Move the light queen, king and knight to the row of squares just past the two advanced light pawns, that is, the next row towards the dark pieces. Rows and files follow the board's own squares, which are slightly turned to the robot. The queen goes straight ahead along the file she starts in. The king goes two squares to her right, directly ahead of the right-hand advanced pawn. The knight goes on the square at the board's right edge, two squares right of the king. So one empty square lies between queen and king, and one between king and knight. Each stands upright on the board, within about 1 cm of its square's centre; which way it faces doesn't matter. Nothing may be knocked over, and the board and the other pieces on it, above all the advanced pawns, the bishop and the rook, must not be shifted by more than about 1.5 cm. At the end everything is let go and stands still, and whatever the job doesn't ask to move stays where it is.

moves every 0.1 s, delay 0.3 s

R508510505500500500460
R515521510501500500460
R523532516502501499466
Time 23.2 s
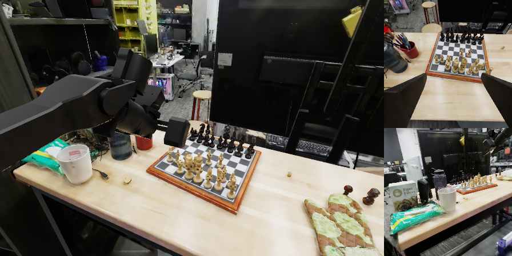C530 R483566358528565571593499464087

R527537520503501499488
R530540521504501499507
R530540521505500499500
R529538519505501498500
R527535518504501498500
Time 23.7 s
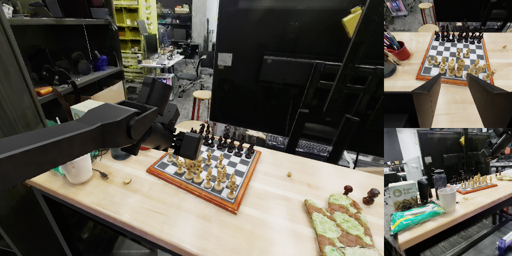C530 R493580364530563572592500462038

R521528515
R516522512
R508511506
R502504502
hold
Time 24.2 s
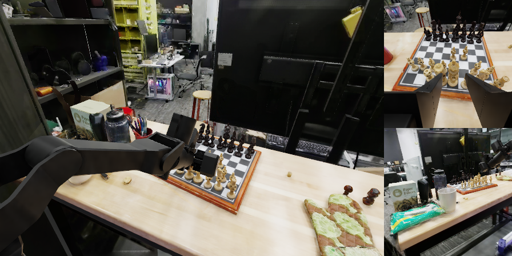C530 R505596372532558575592500461036

hold
R504504510
R508509519
R509512521
R508512518
R505508512
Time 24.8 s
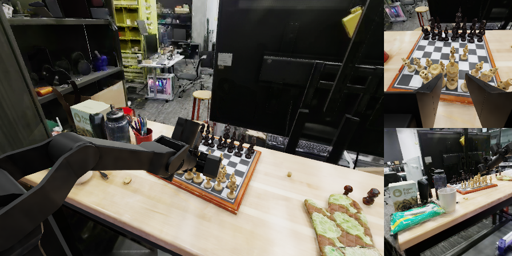C530 R507601376531558575592500461036

R503505508
R501502504500500500482
R500500502501500500482
R501500500500500501492
R501500500500500501494
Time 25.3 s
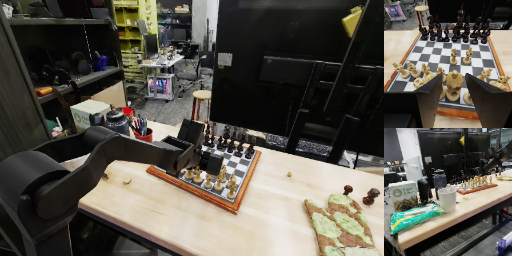C530 R510605382531558575592500462036

R500500500500500500494
R500501500500500500494
R500501500500500500504
hold
hold
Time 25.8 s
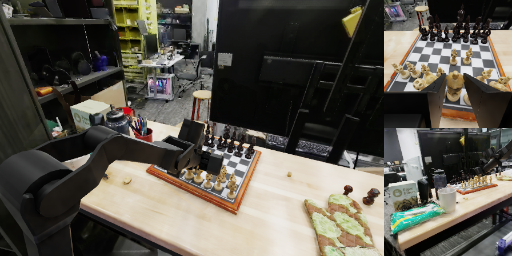C530 R510605383531558575592500462025

R501488500
R503477500
R509461505
R514453510
R523456521500502500500
R529466530
R535480538500504500500
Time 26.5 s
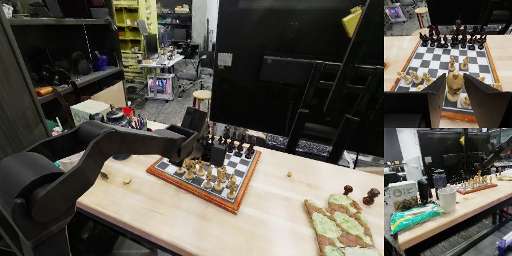C530 R512597384531558575592501461025

R538490542500505500500
R537497542500504500500
R535500541500503500500
R526511531
R519521522
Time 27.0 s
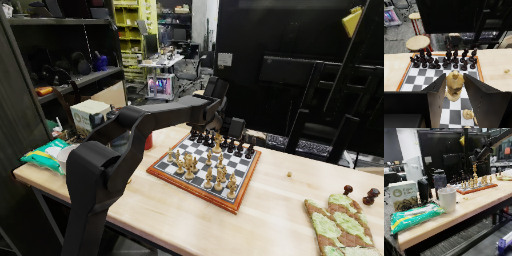C530 R529583402535558573590500456025

R510532511
R504537503
R501532499
R499523499
R499510500
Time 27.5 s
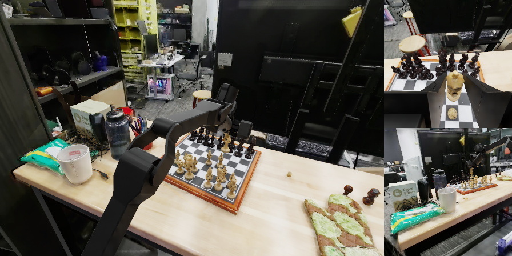C530 R539594413537559572589501454025

hold
R500498501
R500498500
hold
hold
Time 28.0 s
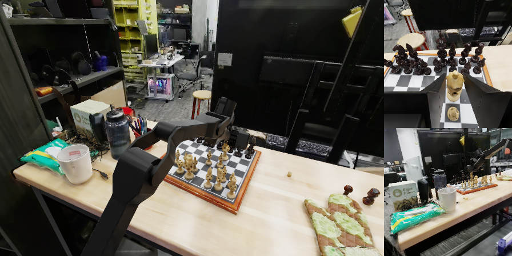C530 R539602413537559572589501454025

R500504499
R500507498
R499508499
R500506500
R500502500500500499518
R500501500500500500518
R500501500500500500512
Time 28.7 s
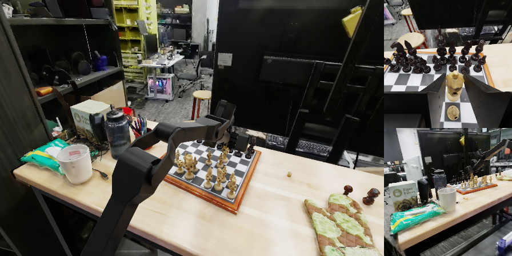C530 R539604412537559572589501454025

hold
hold
hold
R494494489
R488485478
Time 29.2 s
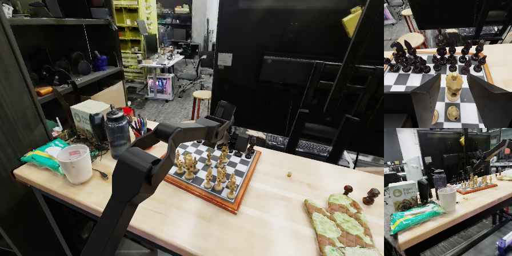C530 R539605412537558572589501454041

R477486471
R469487469
R458495471498499501500
R453500473497499502500
R451503473496499502500
R450504472495499502500
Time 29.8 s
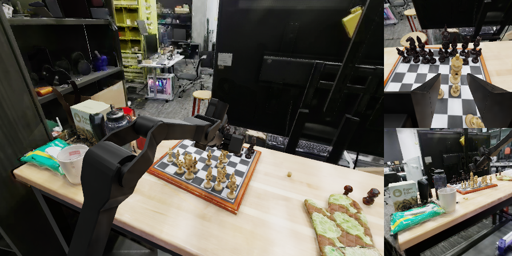C530 R530599402537558572589500455041

R456508471495498502500
R462512469497499502500
R474514473
R482513478
R492507488
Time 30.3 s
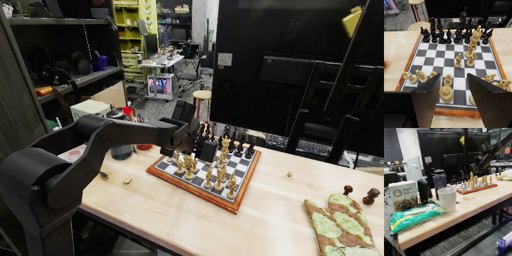C530 R505600386533565569590500457041

R498502497
hold
hold
hold
hold
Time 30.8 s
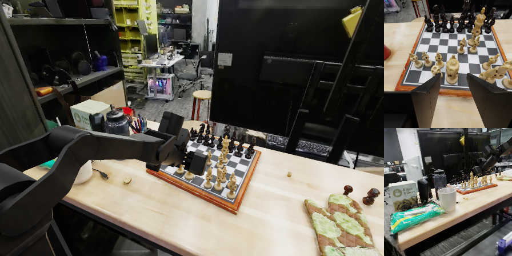C530 R498604378532565568590500457041

R504506507
R507514515
R508515518
R508513516
R506508511
R504505506
R502502503499500500477
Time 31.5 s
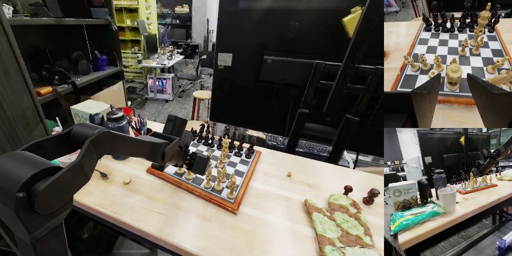C530 R501608384532565568590500457041

R501501501499500500477
R501500500500500500490
R500501500500500500494
R500501500500500500494
R500500500500500500494
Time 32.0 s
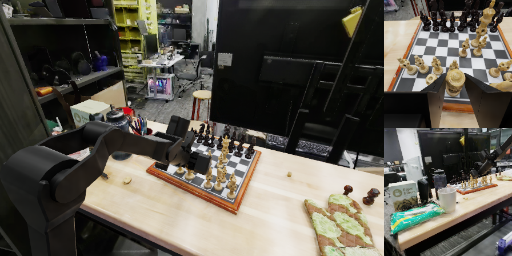C530 R502610386532566568590500457025

R500501499500500500504
R499489499
R499477498
R498461500
R498452500
R502457509
R507466517
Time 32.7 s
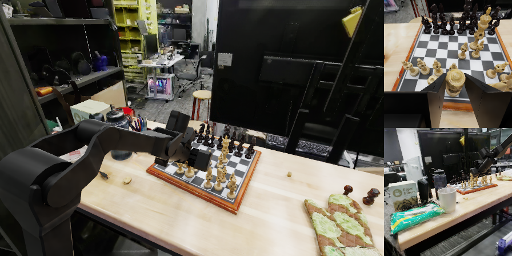C530 R502605386532566568590500457025

R515480532
R521489543
R524497550
R525501551
R525512547
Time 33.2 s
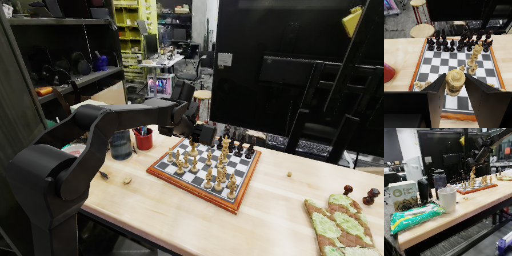C530 R505589393532566568590500457025

R525522542
R520531529
R514533518
R507527508
R504520502
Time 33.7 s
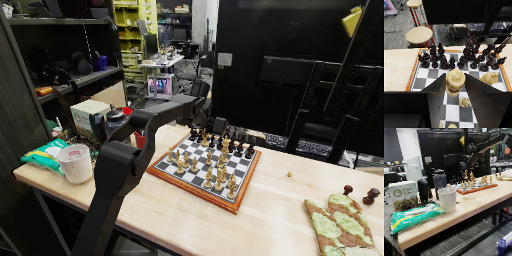C530 R518596418532566567590500457025

R501510500
R500502500
hold
hold
hold
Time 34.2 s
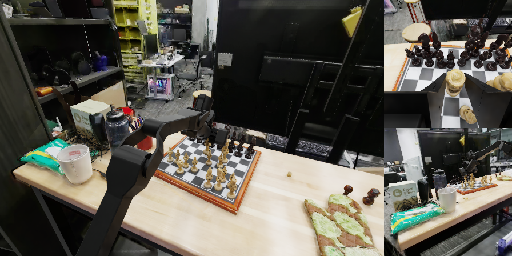C530 R521608421532567567590500457025

hold
R499504500
R499510499
R500510500
R499507500
R500502500500500500518
R499501500500500500518
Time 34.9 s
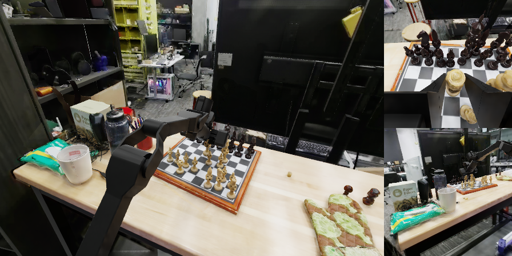C530 R521609421532566567590500457025

R500499501500500500512
hold
hold
hold
hold
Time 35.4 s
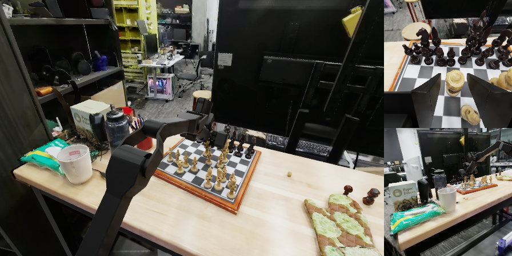C530 R521610421532566567590500457041

R495491488
R489481476
R495480463
R502484455
R511491447500498500494
R516496443501496500494
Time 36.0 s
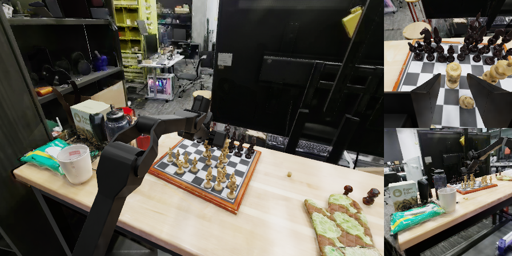C530 R518606415532567567590500457041

R518498441501496499500
R518499441501496499500
R511503444501496500500
R505509446501496500500
R497512458
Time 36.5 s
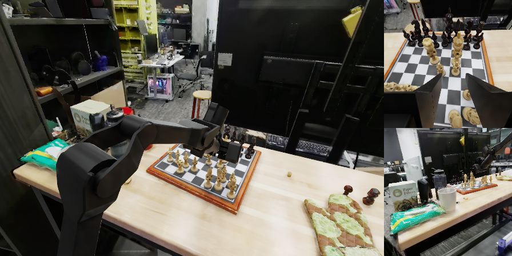C530 R525601387530565570592501460035

R492514469
R493507485
R498502495
hold
hold
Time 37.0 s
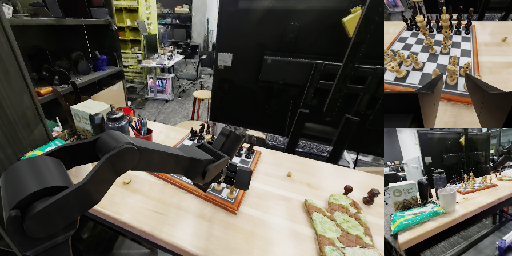C530 R526605366527564572593501464034

hold
R503506509
R506513516
R507515518
R507513517
R505509512
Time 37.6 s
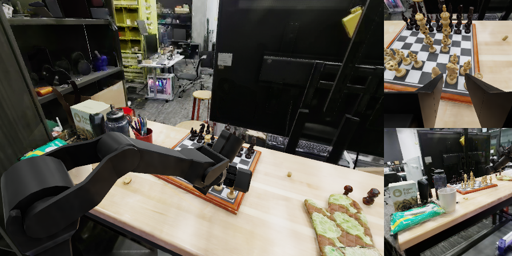C530 R526607367527564572593501465034

R503506507
R501503503500500500482
R501500501500500500482
R500501500499500501492
R500501500499500501494
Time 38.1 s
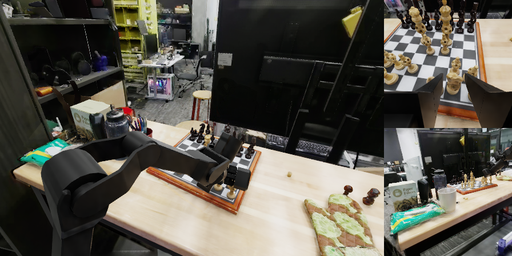C530 R528612373526564572594501465034

R500500500500500500494
R500500500500500500494
R500500500500500500504
hold
hold
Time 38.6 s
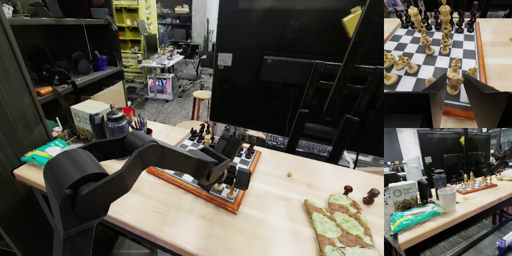C530 R528612373526565572594501465023

hold
R500487499
R500474498
R503457499500501500500
R505449500501502499500
R514456510501505499500
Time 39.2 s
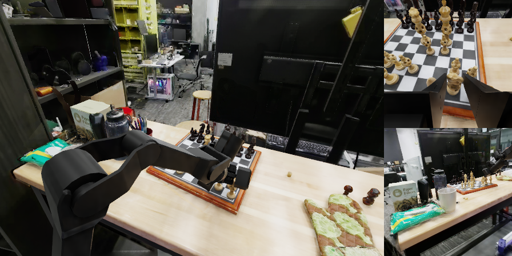C530 R528610373526565571593502464023

R524469518500508500500
R536486530500511500500
R542498538500513500500
R542513543500512500500
R538522544500509500500
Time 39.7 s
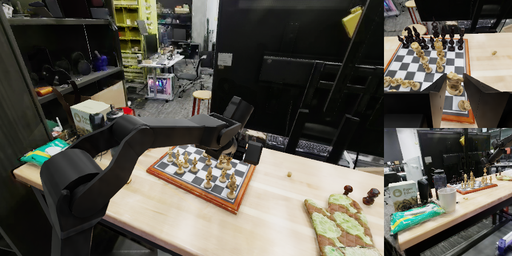C530 R536591378532565569590501457023

R529529538500505500500
R523531530
R513527518
R507522508
R502511503
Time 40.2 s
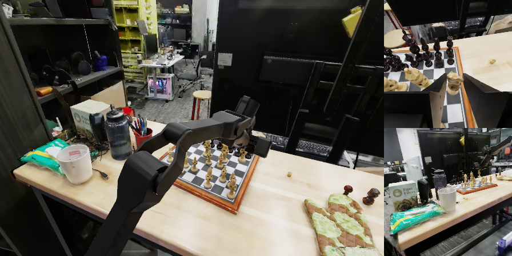C530 R553599397542565563583500444023

R501503501
hold
hold
hold
hold
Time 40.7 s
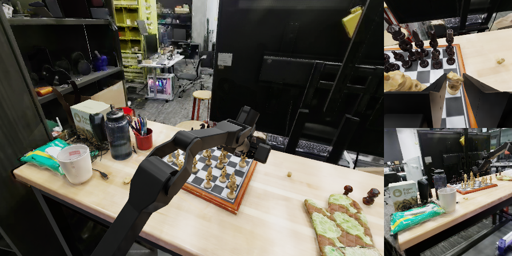C530 R556609401542565563583500444023

R500504500
R500510499
R500510499
R500507500
R500502501500500500518
R500502500500500500518
R500500500500500500512
hold
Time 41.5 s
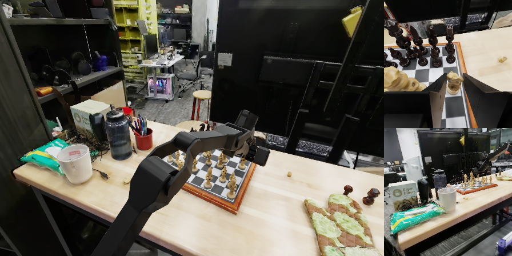C530 R556612401543565563583500444025

hold
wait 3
R493490489
R485482478
R479471468
R476463463
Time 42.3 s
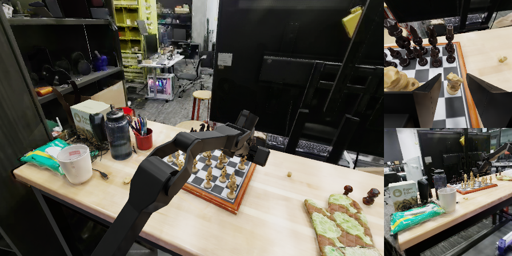C530 R556612401543565563583500444039

R477463463
R479465466
R483474474
R487479480
R493491490
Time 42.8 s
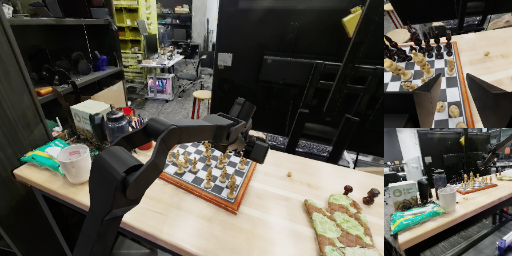C530 R546595385543565563582500443039

R497498497
hold
hold
hold
hold
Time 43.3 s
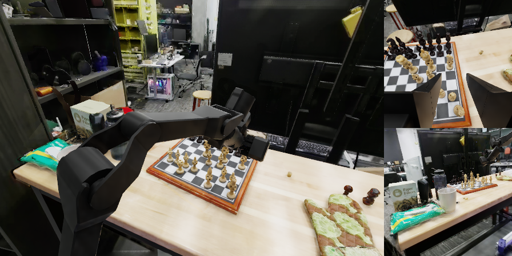C530 R542588378543565563582500443039

hold
hold
hold
hold
hold
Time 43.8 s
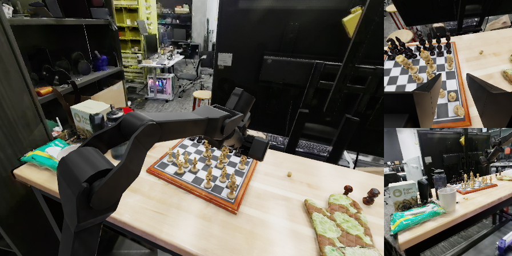C530 R542588378543565563582500443039

hold
hold
hold
hold
hold
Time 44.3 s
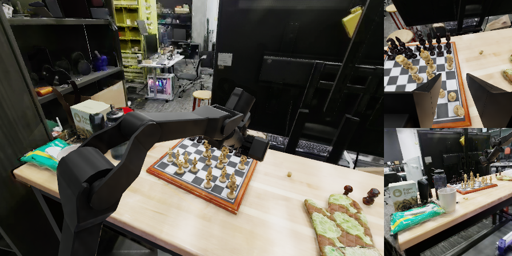C530 R542588378543565563582500443039

done
